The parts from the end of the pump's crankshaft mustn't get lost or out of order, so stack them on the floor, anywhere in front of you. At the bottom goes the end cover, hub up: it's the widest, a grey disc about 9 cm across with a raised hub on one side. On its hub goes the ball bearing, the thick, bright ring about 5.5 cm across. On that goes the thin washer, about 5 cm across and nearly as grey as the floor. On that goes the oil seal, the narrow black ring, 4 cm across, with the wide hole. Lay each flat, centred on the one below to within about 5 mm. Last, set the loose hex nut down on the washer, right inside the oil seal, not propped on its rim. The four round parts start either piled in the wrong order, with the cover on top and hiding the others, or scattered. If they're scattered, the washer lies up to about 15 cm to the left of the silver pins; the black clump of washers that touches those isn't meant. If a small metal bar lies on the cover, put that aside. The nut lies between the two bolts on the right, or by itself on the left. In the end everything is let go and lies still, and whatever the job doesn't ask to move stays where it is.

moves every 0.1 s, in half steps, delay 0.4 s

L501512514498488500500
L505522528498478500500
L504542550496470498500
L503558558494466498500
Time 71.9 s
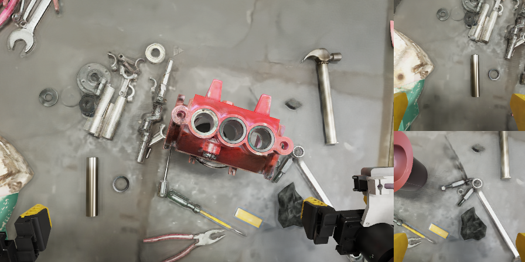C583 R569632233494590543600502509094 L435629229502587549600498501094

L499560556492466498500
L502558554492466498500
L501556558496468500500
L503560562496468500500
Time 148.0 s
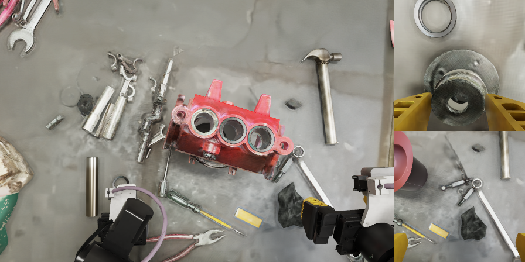C583 R569632233494590543600502509094 L472696214500598521600499503047

L506502500
L504502500
hold
hold
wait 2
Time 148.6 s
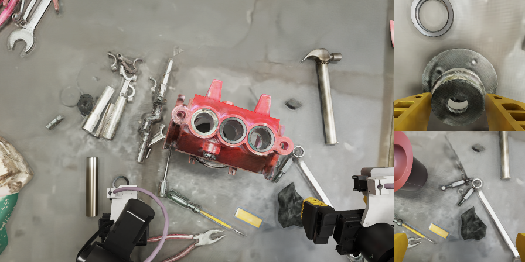C583 R569632233494590543600502509094 L473696214500598521600499502047

hold
hold
hold
hold
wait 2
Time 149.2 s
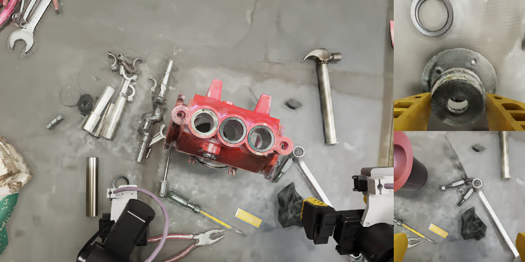C583 R569632233494590543600502509094 L473696214500598521600499502047

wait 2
R502516500494492498500 L502500502500500498529
R502532502488484495500 L502500502500500498529
R504562502484478493500 L499482520500500498515
R504588504480476493500 L498464538498500496500
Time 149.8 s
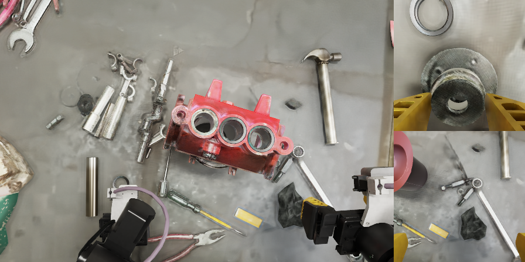C583 R569632233494590543600502509094 L473697214500598520600499502047

R504574502484480495500 L500460540
R506572502486482495500 L486474547496502498493
R508578504488482495500 L474490549488504499493
R508590500486480495500 L466498555482506501500
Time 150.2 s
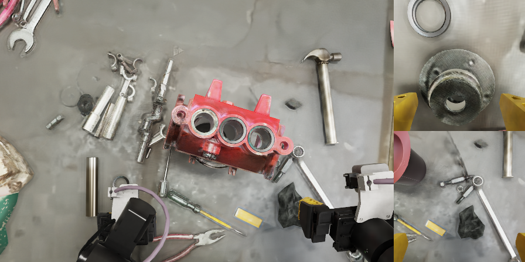C583 R569637234494592538599501515094 L474695215501598520600498503075

R508594498484480495483 L470504551482508501489
R508594500484480495483 L474512547484510499489
R510596500484480495491 L476518541482510499495
R510596498482480495485 L483522525484508499500
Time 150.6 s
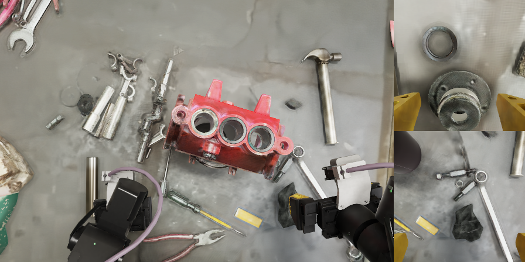C583 R570649234493595532597499524094 L471692223501599516600498506069

R512596497482480495486 L489526514486508497500
R512594497484482493494 L494528504488506497500
R506594504484482493486 L494518504492504498500
R499590512482480493486 L496506504
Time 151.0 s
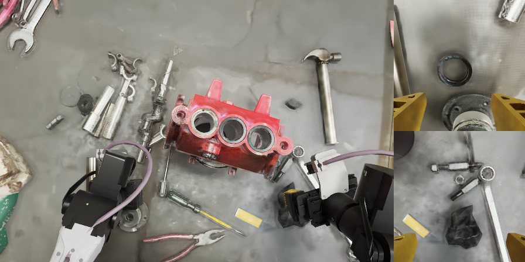C583 R571664235492597525594499533074 L467694231501600506600499505059

R495584516482480493493 L496498506
R483572529482480493486 L496496506
R476560537482480493486 L496496506
R476544543486482493494 L494496506
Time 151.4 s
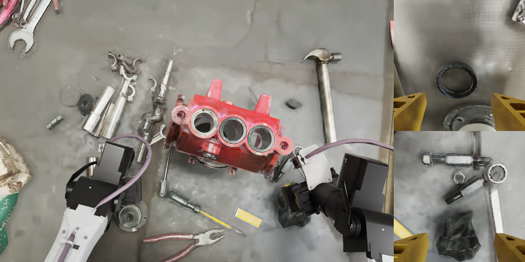C583 R573678237493598518591499541054 L467699231501600499600499504059

R486530545494482492500 L496498504
R492524538496484492500
R497526528496484492500
R499524524496486494500
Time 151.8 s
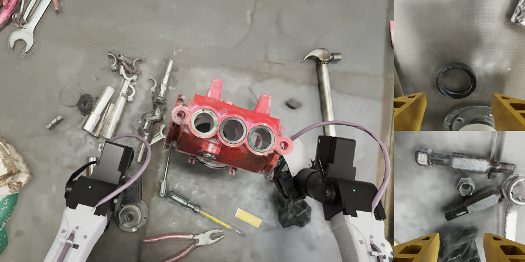C583 R569691240493600505587504550037 L467699232501600499600499503059

R499514522498490494500
R501510520498490494500
R501510516498488494500
R503514514496488496500
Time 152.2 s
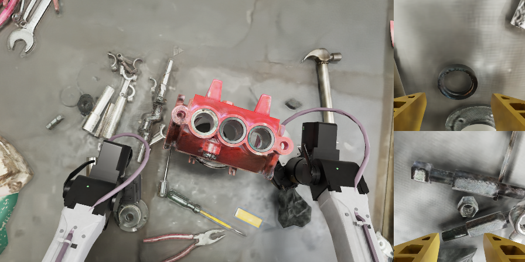C583 R568696244495600500583504556037 L466698232502600500600498502059

R501516512496486496500
R501516512496486496500
R501510512498488496500
R501504512500492496500
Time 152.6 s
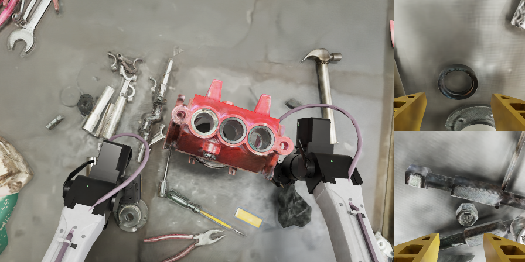C583 R568698245497600497581504559037 L466698232502600500600498502059

R501500512500494496500
R501500514
R501500512
R500500510
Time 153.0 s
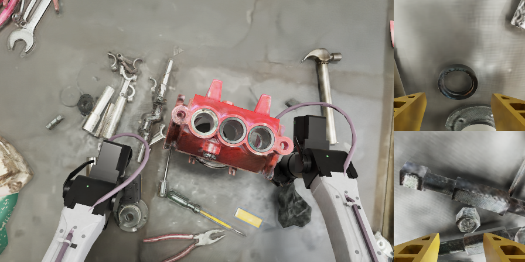C583 R568701245498600494578505562037 L466698232502600500600498502059

R500500506
R500500504
hold
hold
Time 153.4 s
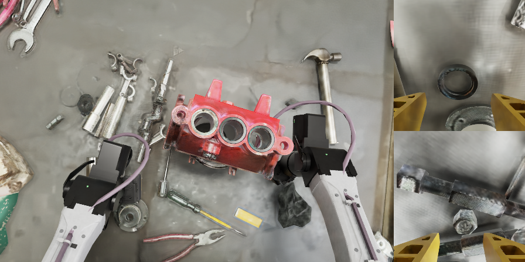C583 R568701246499600494577504563037 L466698232502600500600498502059

hold
hold
R500504502 L498508502
R502508502 L498516504
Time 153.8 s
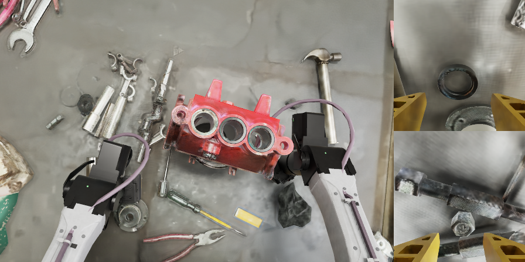C583 R568701247500600495577504564037 L466698232502600500600498502059

R502508500 L498520504
R502506502 L500520502
R502504502 L498520498
R502502502 L498520494
L496522490
L497524486
L497522484
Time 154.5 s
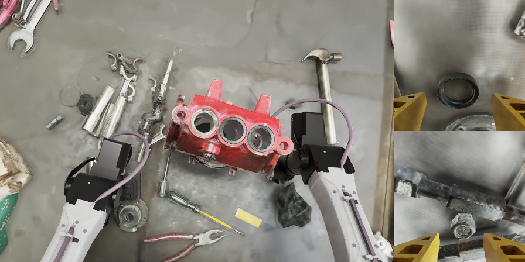C583 R568702246500600494577504564037 L466700234502600500600498503059

L497520482
L497516484
L497514484
L497514482
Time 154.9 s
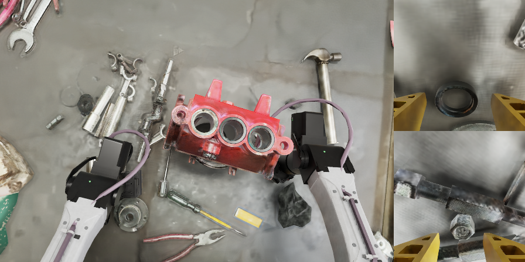C583 R568702247500600494577504564037 L466702235502600501600498503059

L497514482
L497510486
L498504494
hold
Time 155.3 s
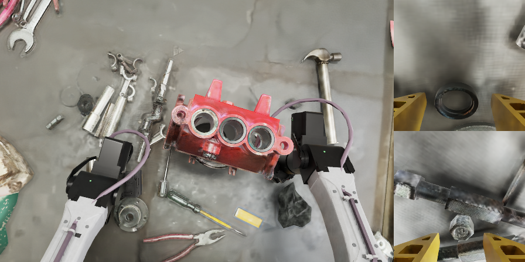C583 R568702247500600494577504564037 L466703234502600501600498503059

hold
hold
R500508498
R500514498
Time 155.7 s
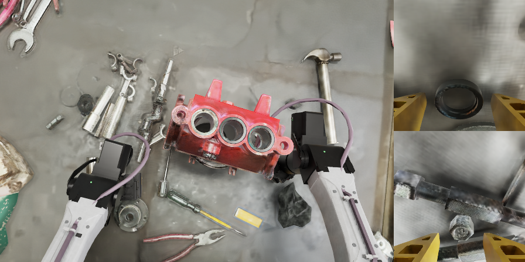C583 R568702247500600494577504564037 L466704233502600499600498503059

R500518494
R499522488
R499524484
R499522484
R499518486
R499514486
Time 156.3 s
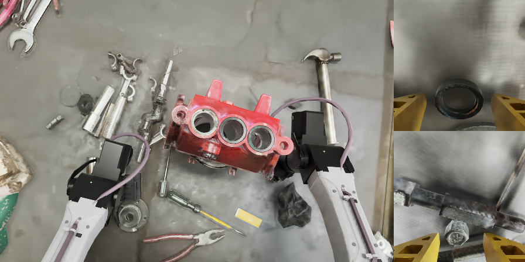C583 R568702249500600497577502564037 L466704232502600499600498503059

R499514488
R499512488
R499512488
R498510490
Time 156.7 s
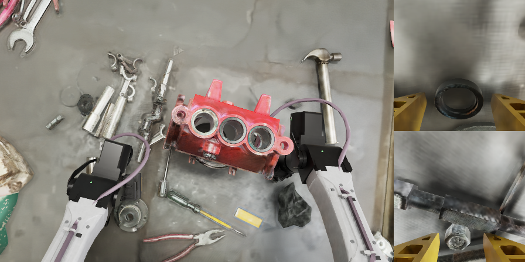C583 R568704248500600496577502564037 L466704232502600499600498503059

R498508492
R498506494
R498502496
hold
hold
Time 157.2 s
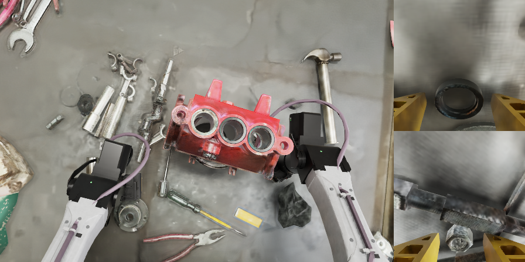C583 R568705247500600495577503564037 L466704232502600499600498503059

hold
hold
hold
hold
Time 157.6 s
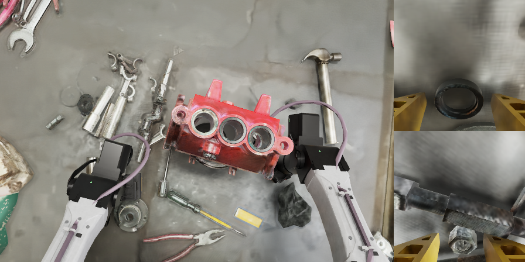C583 R568706247500600494577504564037 L466704232502600499600498503059

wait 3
R500498502502500500472 L500500500500500500474
R500498502502500500472 L500500500500500500474
R500498500502500500487 L500500500500500500488
R500498502502500500487 L500500500500500500494
R500498502502500500487 L500500500500500500494
R500498500 L500500500500500500494
R500496500 L500500500500500500504
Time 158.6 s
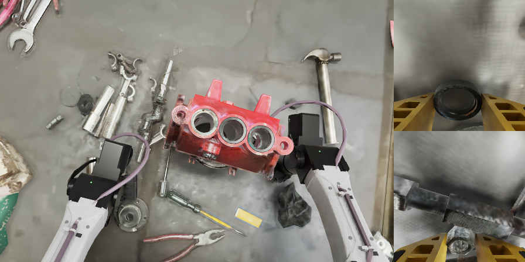C583 R568706247500600494577504564023 L466704232502600499600498503039

R500498502
R500498502
R498498502
R500498502
R500480500 L503476512504500500500
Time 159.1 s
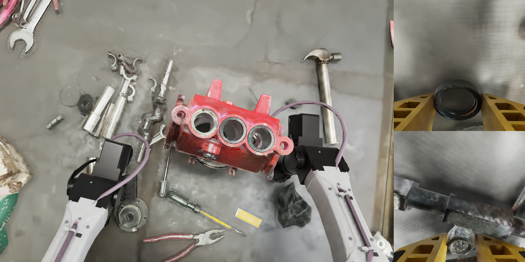C583 R568706247500600494577504564023 L466704232502600499600498503039

R500464500 L507452526508500498500
R497444478 L509420522508500498500
R498430464 L513392519510500498500
R497444444 L520408493512500499500
R495472424 L527436471514500497500
R494494412 L530462445508498498500
R494498410 L527482429
R494496412 L523492433
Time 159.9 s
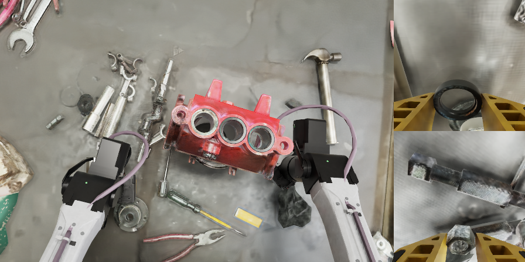C583 R568697242500600496576502564023 L466695231501600497600499503039

R494496414 L521494437
R492498420 L516504451498494500500
R491500430 L514510465498494500500
R493500442 L511514474
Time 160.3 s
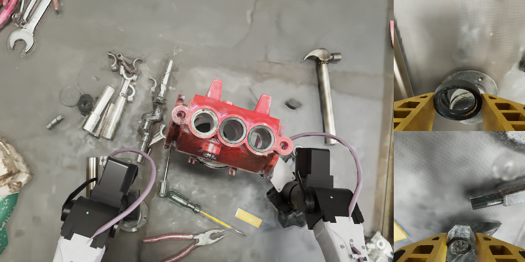C583 R567695228500600497576502564023 L470690223502600501600498500039

R492500452 L511512480
R493500470 L509504488
R491500476 L506500494
R487500475494502500490 L508500500
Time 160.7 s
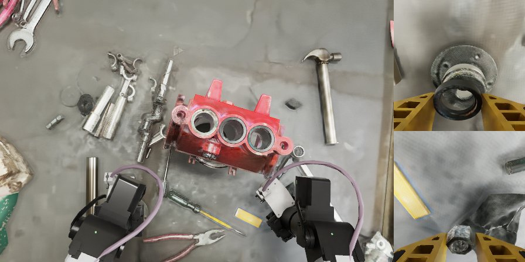C583 R566694215500600498576501565023 L472692215501600499600499501039

R487498475494504500490 L508502500
R487498477496504500490 L506502498
R489500479496504500490 L504504498
R489500477494504500490 L506504498
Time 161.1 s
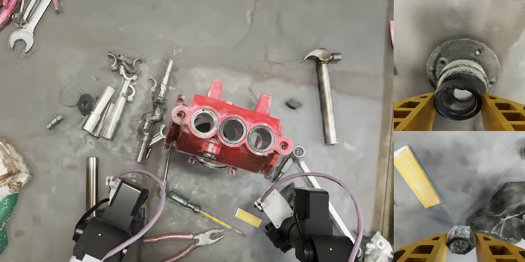C583 R565694211500600498576501566023 L472694213501600498600499502039

R491498478494506500490 L506506498
R493500482494506500490 L504504496
R497500488496504500490 L504502496
R496502490496504500490 L506500498
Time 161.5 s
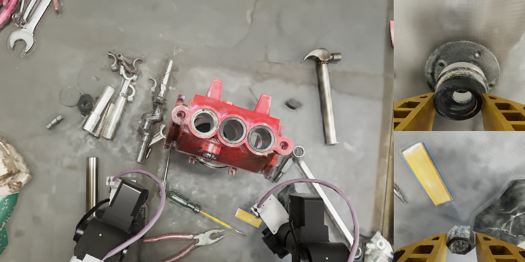C583 R563693208500600498575501566023 L472695214502600499600498502039

R498502492494504500490 L506500498
R498502492494504500490 L506500498
R498502492494502500490 L506500498
R498502496
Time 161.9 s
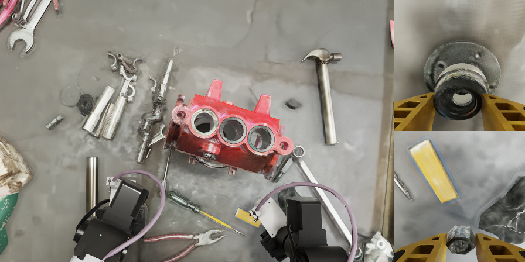C583 R562693207500600498576501565023 L472695213502600500600498502039

hold
hold
hold
hold
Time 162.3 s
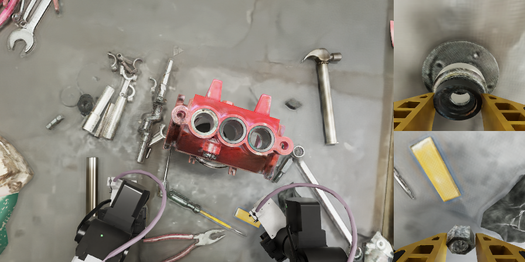C583 R562693206500600497576502565023 L473695213502600500600498503039

hold
hold
L500500500500500502531
L500500500500500502531
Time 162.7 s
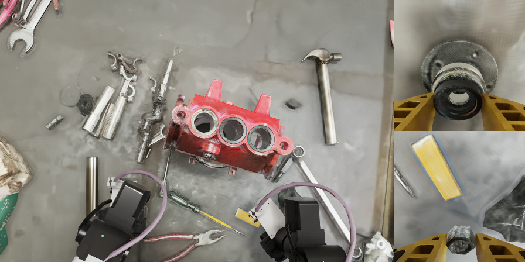C583 R562693205500600495577503564023 L473695213502600500600498503039

L500500500500500500517
hold
hold
hold
L503482512504500498500
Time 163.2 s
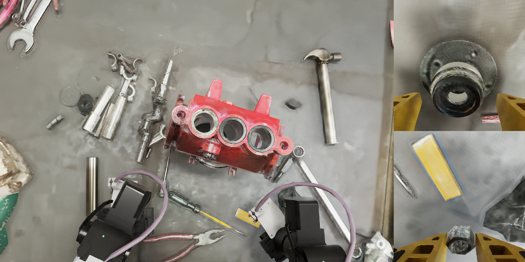C583 R562693205500600495577503564023 L473695213502600500600498503068

L509466522506500496500
L509452524508500496500
L507444524508500496500
L489440512508500496500
L476436507508502496500
R482496501 L456444504510518496500
R462492500 L442454501510536496500
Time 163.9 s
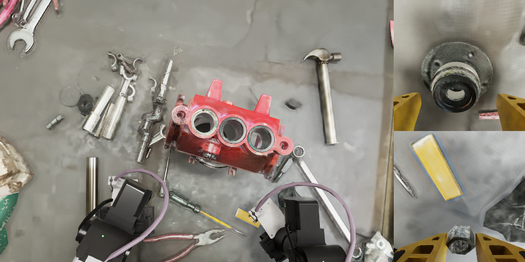C583 R562693205500600495577503564023 L474692214502600500600498503069

R440488499 L438466495508548496500
R428486501502508500490 L439478487504552498500
R432488499502512500490 L449488482500550500500
R430488499500516500490 L453492480500548500500
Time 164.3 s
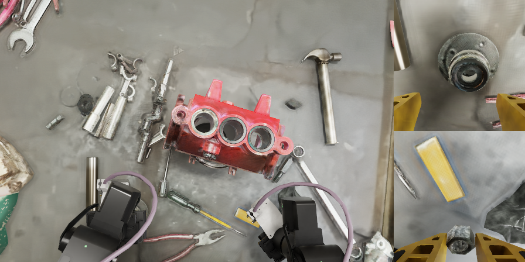C583 R560693205500600495575503566023 L468685213502600501600498502069

R426488499500516500490 L453492480500546500500
R420486498500516500490 L451492480500546500500
R446490500500516500490 L467492484500538500500
R446490500500516500490 L467494484500538498500
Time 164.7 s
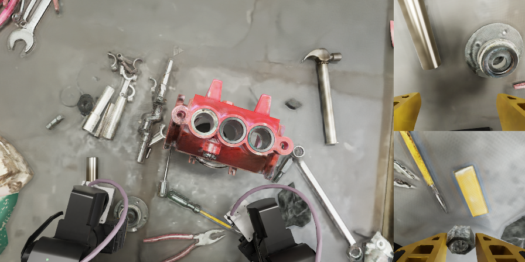C583 R548690205500600496572503569023 L458682211503600501599498483069

R436488499500512500490 L461492482500538498500
R422486498502510500490 L453492480500540500500
R444490499502512500490 L469494483502536498500
R444492501500512500490 L469494483502536498500
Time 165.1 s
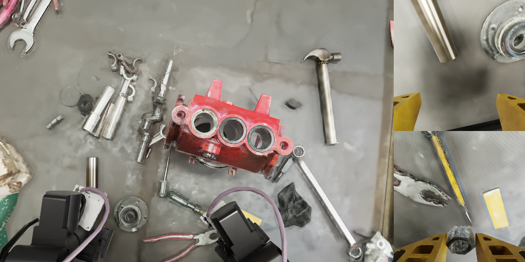C583 R536688205500600495573503568023 L451681209503600501594498467069

R436490505500512500490 L463492480500538500500
R422488504500508500490 L455492480500542500500
R446492504502510500490 L469494485500536498500
R446494508502510500490 L467492484500538500500
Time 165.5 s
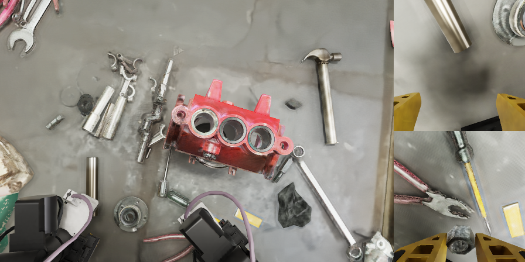C583 R524686204500600495574503567023 L444680207502600501589498455069

R437494513500508498490 L463490484502538500500
R421494518500506500490 L455488482502540500500
R445496514502506500490 L466488488502534500500
R447496516502506500490 L466488490502538500500
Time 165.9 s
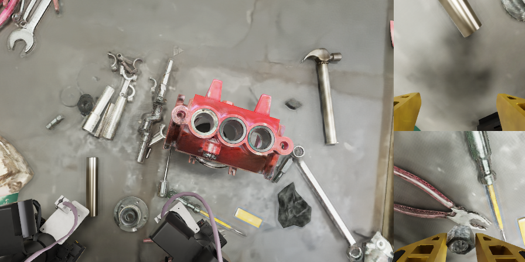C583 R513684204500600495575503567023 L437680205503600499582497443069

R439494519500506498490 L460486490504538500500
R421496524 L452484490504540500500
R445500518 L466484496504534502500
R447500518 L462482498504538502500
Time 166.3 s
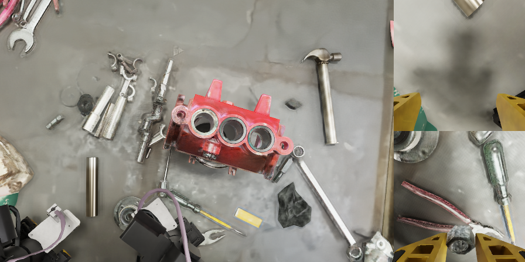C583 R501683206500600495575503566023 L430680202503600498573496432069

R443498519 L456484496502538502500
R435500521 L452484494502538502500
R445506518 L456484494502536502500
R459508514 L460484494502534502500
